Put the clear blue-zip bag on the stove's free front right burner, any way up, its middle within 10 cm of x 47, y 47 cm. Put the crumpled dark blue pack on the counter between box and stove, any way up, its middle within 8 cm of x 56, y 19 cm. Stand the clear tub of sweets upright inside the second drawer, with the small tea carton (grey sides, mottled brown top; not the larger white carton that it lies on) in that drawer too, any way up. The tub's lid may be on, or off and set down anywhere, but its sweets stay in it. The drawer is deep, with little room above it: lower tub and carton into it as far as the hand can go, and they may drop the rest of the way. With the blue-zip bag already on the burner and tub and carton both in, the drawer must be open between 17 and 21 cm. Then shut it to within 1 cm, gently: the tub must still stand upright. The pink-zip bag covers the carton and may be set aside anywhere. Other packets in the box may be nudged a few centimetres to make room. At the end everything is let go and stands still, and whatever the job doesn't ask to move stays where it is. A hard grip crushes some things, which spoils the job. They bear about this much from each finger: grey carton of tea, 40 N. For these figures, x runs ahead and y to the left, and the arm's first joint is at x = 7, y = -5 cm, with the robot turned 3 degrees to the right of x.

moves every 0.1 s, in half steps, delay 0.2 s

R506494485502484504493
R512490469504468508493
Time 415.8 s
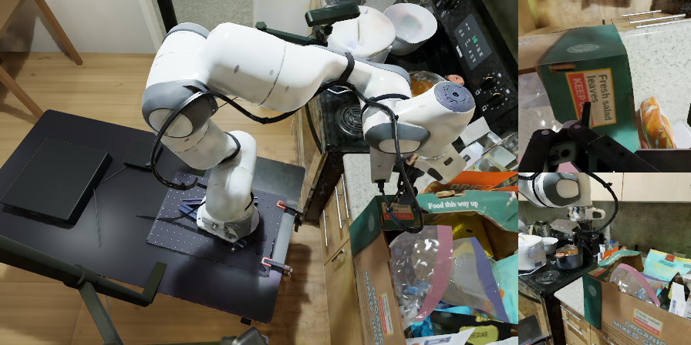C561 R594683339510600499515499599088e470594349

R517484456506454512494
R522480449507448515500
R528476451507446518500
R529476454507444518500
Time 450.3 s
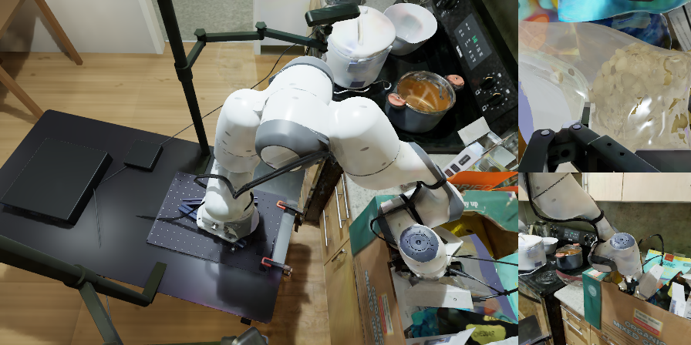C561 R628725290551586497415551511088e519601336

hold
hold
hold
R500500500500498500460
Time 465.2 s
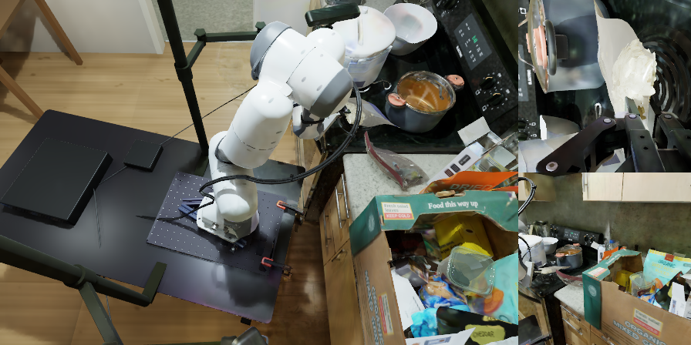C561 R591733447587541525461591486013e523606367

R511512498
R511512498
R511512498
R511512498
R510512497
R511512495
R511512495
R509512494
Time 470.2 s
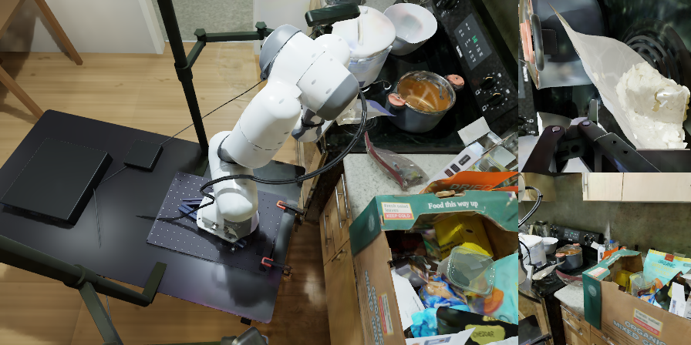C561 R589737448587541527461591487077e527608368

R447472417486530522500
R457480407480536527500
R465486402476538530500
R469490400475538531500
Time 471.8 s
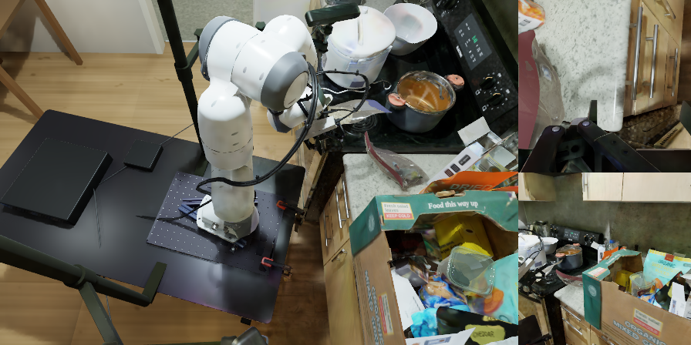C561 R571739403551579466415552495077e500596360

R486568438503510527500
R488576439503510527500
R490586433503508530500
R490576443503508527500
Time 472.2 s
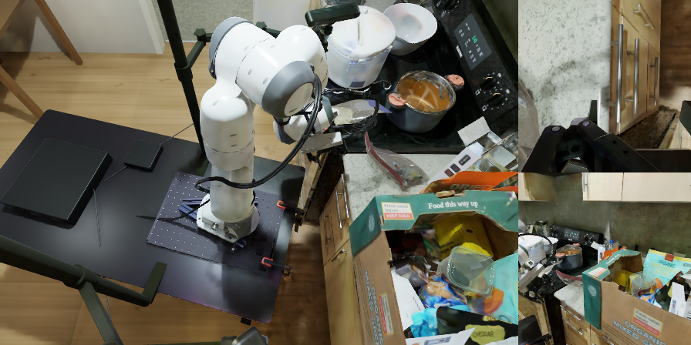C561 R571745392541585465410543499077e504596358

R488582445502508528500
R488586445503508530500
R492592442503508530500
R494580454504506525500
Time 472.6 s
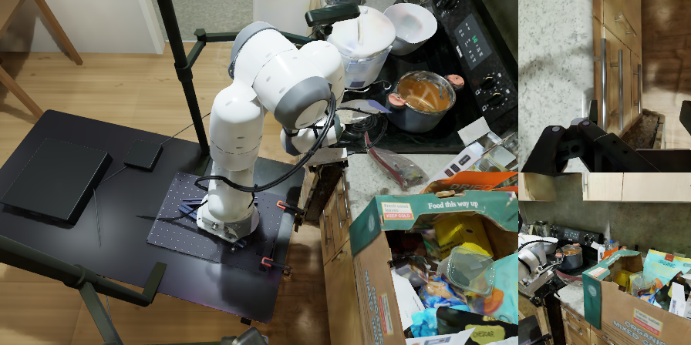C561 R571754383530589465406533503077e513598355

R492590460503506522500
R489600467502504521500
R486612468500504520500
R485594479501506516500
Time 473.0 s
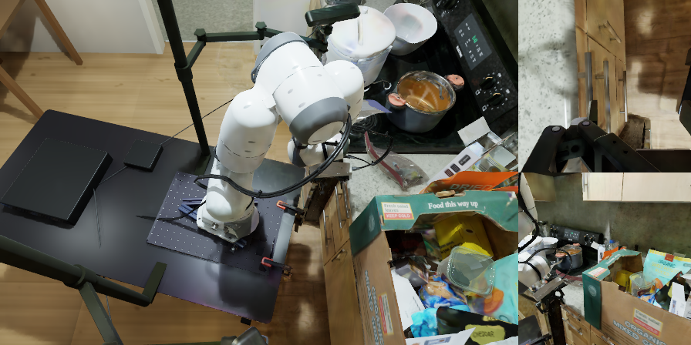C561 R571762376521592466403524505077e523603351

R483602483499508514500
R483606485498508513500
R483616483496506512500e602592503
R487626478495506511500e604602507
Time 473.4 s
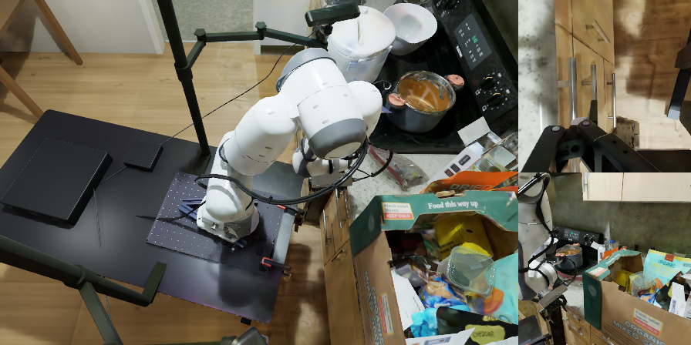C561 R570773372515593467402518505077e534610348

R489632477493506510500
R490622483494506508500
R491624481492506507500
R494626478492506507500
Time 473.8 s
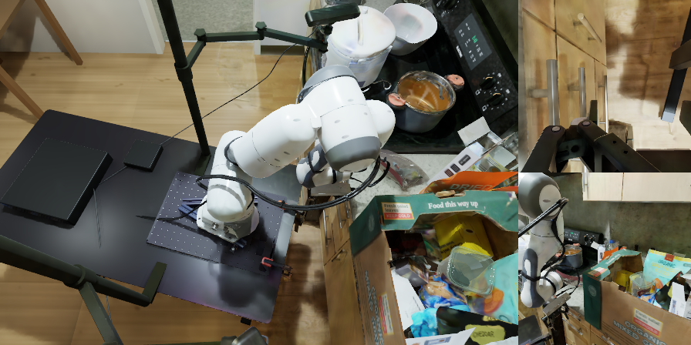C561 R569786370511594467401514505077e545620347

R495618476491506506500
R496622475490504507500
R498626472490504507500
R498618472490504507500
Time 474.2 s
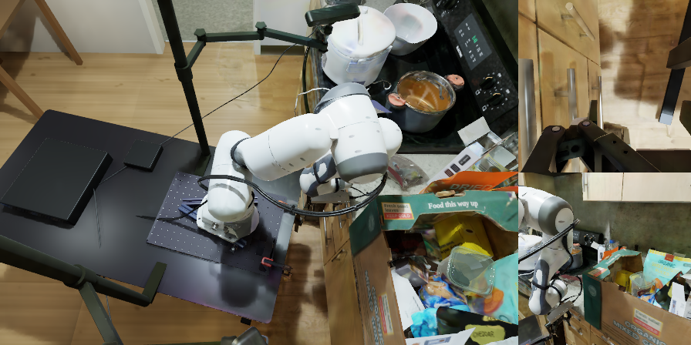C561 R570798368508594468401510506077e554631346

R506612468491504489500
R516604465491504471500
R529592464492504460500
R532578466493506455500
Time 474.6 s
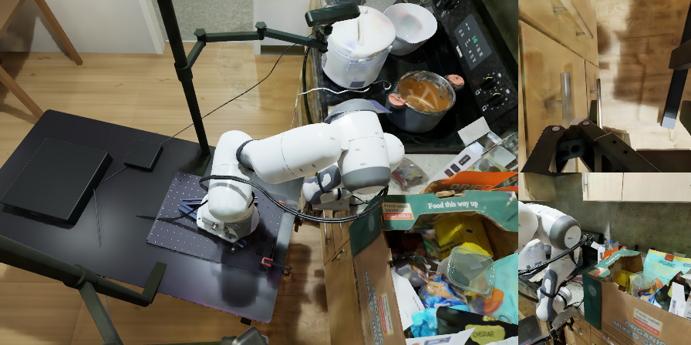C561 R572809367506594468401509507077e559641345

R529562474494506464500
R528544478495508469500
R526530482495506476500
R523520482495506479500
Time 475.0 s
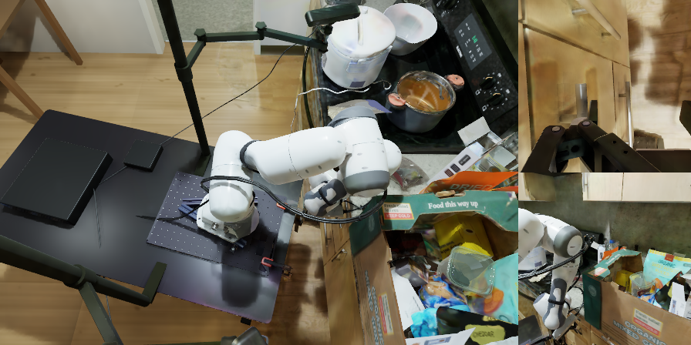C561 R578818363526591468405530508077e562650347

R517516483495504484500
R512516484495504486500
R509516484495504486500
R509516484495504486500
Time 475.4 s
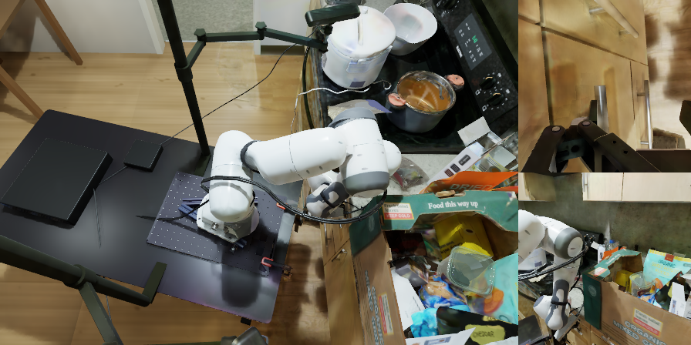C561 R583819363533589468408537509077e563651348

R513512482495504486500
R513512482495504486500
R511512481494504488500
R510512480493504490500
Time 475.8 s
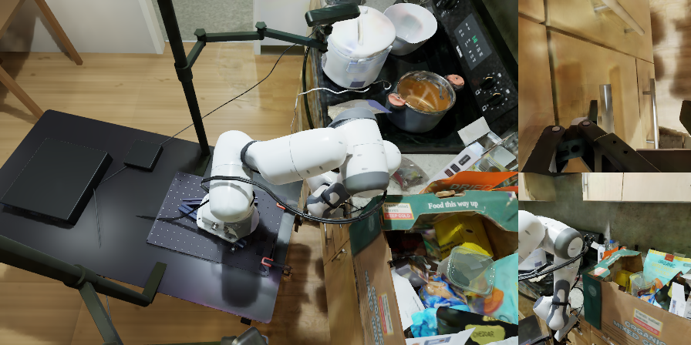C561 R584819363536588469409540510077e563651348

R509510481493504490500
R509510481494504491500
R509510481494504491500
R505510484495504494500
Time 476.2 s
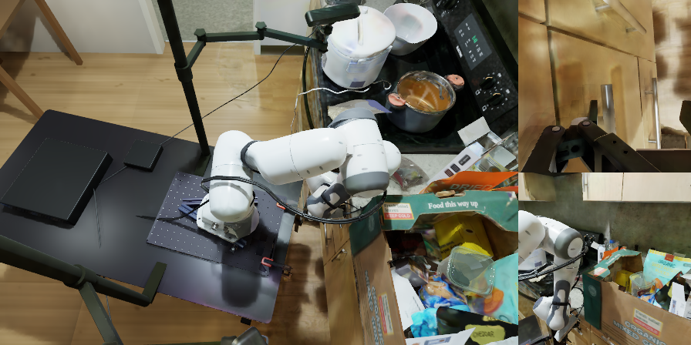C561 R585819363537588469410541510077e563651348

R502510487495502496500
R499508494
R497508500
R493506502
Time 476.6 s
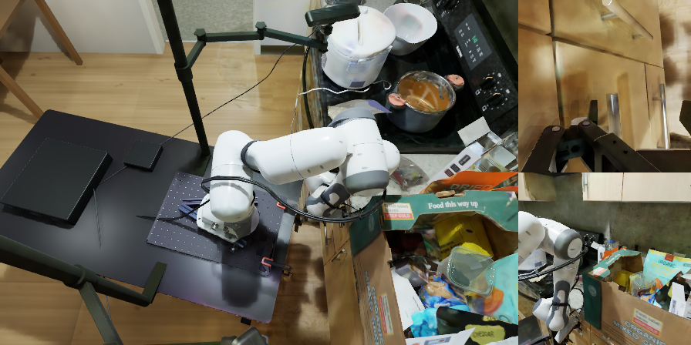C561 R586819360540585466411545510077e563652349

R493504502
R492504501
R492504501
R492502501
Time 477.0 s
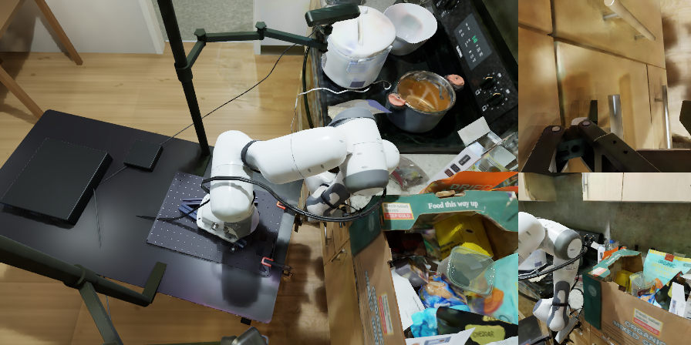C561 R587820360540585466412546510077e563653350

R492502501
R494500501
R496500502
hold
hold
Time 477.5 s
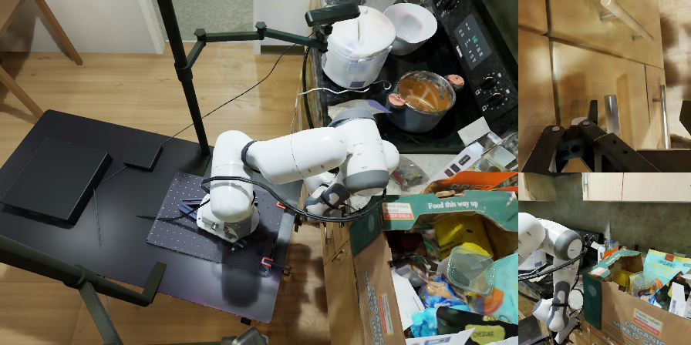C561 R586820360540585466411545510077e563653350

R501506498
R504512498
R506518495
R508518496
R509520494
R510520493
R510522493
R511522491
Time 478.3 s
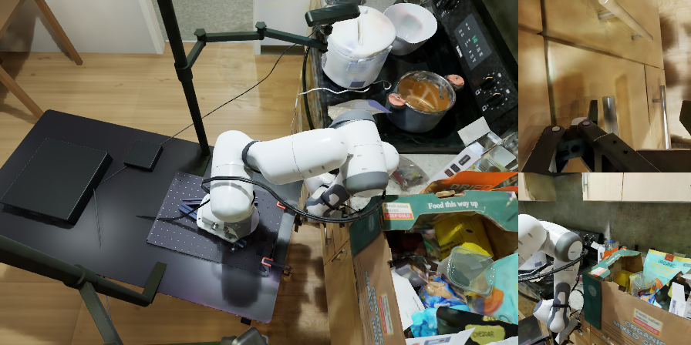C561 R586822360539585466411545510077e564655350

R509518494
R508514496
R507508498
R506506499
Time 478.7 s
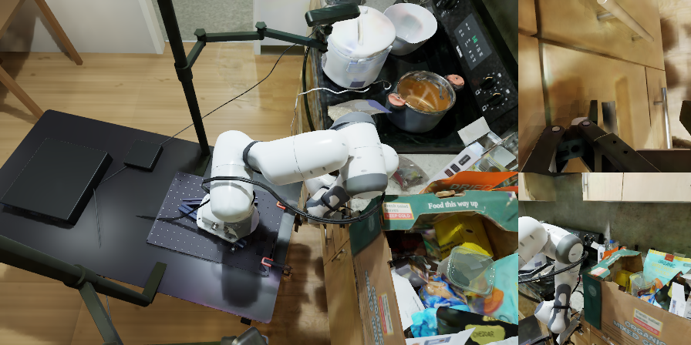C561 R587824359539585465412545511077e564657350

R506504499
R504504498
R504504498
R503504500
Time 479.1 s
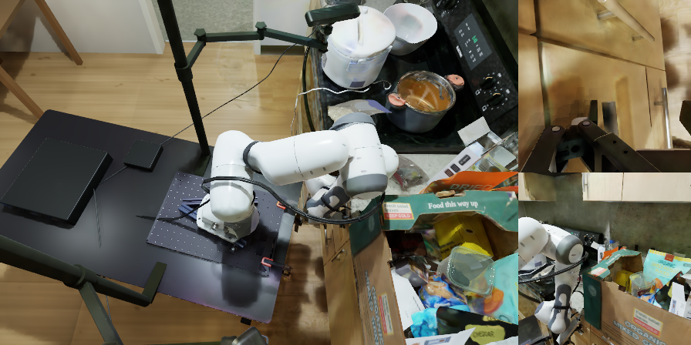C561 R587825359539585465412545511077e564658350

R503504500
hold
hold
hold
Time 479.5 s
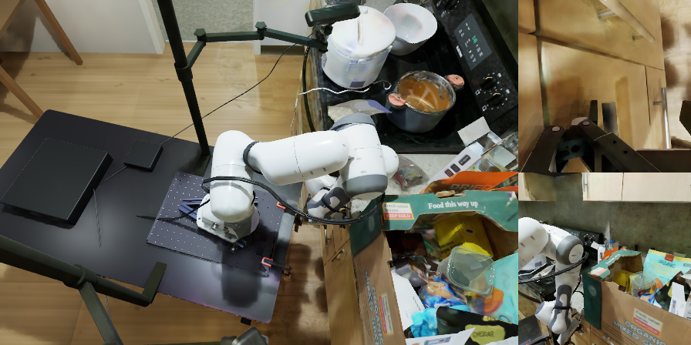C561 R588825359539585466411545510077e564658349

hold
hold
hold
R499496502500502503460
R495492504500500503460
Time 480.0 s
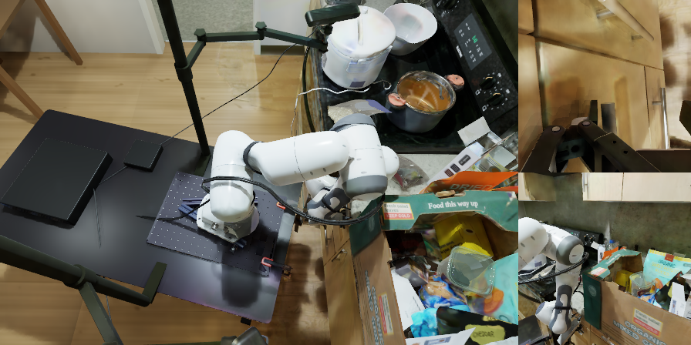C561 R587825359539586466411544510077e564658349

R490484503499500504460
R478478503499498509460
R464480501498496513468
R459482502497496515476
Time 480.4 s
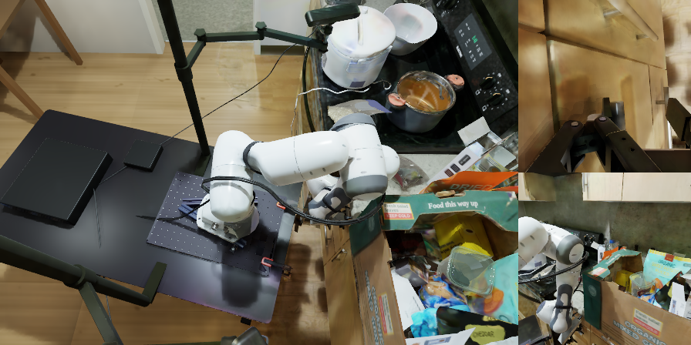C561 R589824359540585466411545510051e564657349

R444488502500494517488
R433494503501492518500
R423496503502492521500
R426496503503494520500
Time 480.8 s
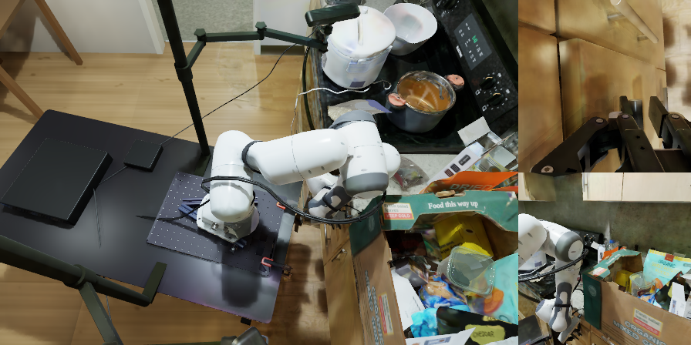C561 R588822359539586467411544507023e564654349

R420496504503494520500
R418496504503496520500
R413496504503496520500
R410496504503496520500
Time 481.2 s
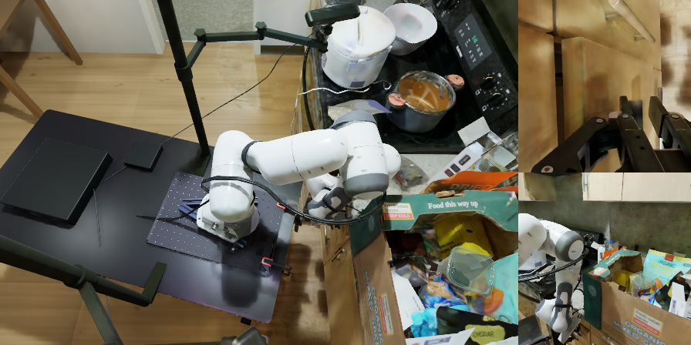C561 R587821359539587468409542504023e564654348

R409496503505496521500
R408494504505496521500
R413496504503498520500
R418496504504500518500
